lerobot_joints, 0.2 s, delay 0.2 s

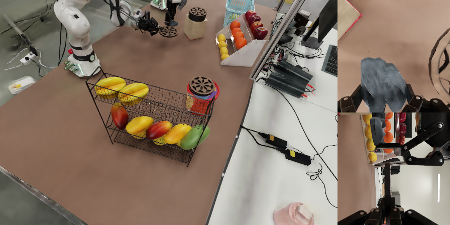R joints 67 35 23 -130 -101 78 72, 270 -57 153, 100 6 3, -3 0 100, 10. L joints -34 10 -25 -131 6 140 -68, 271 80 141, -1 0 -100, 8 -100 0, 75. Camera 855 -1143 871, -23 54 -81, 88 47 6
{"right_j1.pos": 67.5, "right_j2.pos": 35.4, "right_j3.pos": 22.7, "right_j4.pos": -130.1, "right_j5.pos": -100.8, "right_j6.pos": 77.7, "right_j7.pos": 72.2, "right_grip.pos": 12, "left_j1.pos": -34.3, "left_j2.pos": 10.0, "left_j3.pos": -25.4, "left_j4.pos": -131.1, "left_j5.pos": 6.3, "left_j6.pos": 139.7, "left_j7.pos": -68.0, "left_grip.pos": 86}

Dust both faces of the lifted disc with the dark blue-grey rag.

{"right_j1.pos": 67.4, "right_j2.pos": 35.8, "right_j3.pos": 22.8, "right_j4.pos": -130.1, "right_j5.pos": -100.8, "right_j6.pos": 79.4, "right_j7.pos": 72.3, "right_grip.pos": 0, "left_j1.pos": -35.2, "left_j2.pos": 10.1, "left_j3.pos": -25.2, "left_j4.pos": -141.3, "left_j5.pos": 8.7, "left_j6.pos": 150.0, "left_j7.pos": -70.2, "left_grip.pos": 40}
